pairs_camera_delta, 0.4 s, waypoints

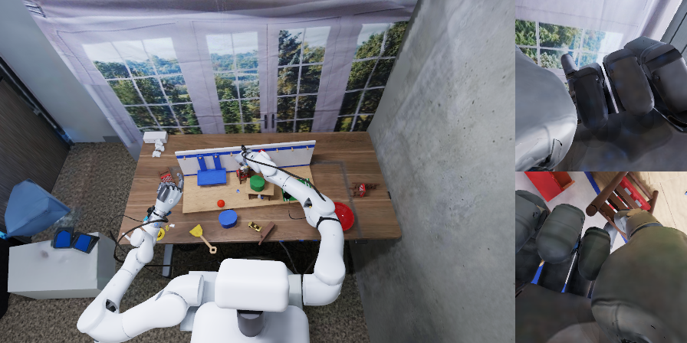R -71 -13 1486, 19 47 86, 33 79 -51, 3, tips -48 -152 236, -47 -160 237, -21 -128 155, -1 -126 152, 16 -134 143. L -377 38 1254, -33 -68 65, 50 -71 -49, 54, tips -78 141 218, -77 205 217, -33 154 119, -11 157 116, 4 170 108. Camera 1381, 0 -55 -83

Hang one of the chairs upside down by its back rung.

R: position x=-1 y=-1 z=-5 rotation rx=-0.2 ry=+0.0 rz=+0.1 grip=-3 | L: rotation rx=-0.1 ry=+0.0 rz=-0.1 grip=+2 thumb thumb_x=+0 thumb_y=+1 thumb_z=+0 index index_x=+0 index_y=-1 index_z=+0
